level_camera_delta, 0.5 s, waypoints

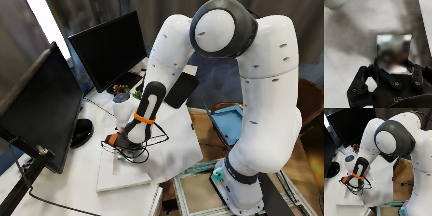R -173 712 362, -4 99 -11, -97 -1 25, 77. Camera 733, 0 73 68, 100 0 0

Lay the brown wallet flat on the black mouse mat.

R554384580500509498459
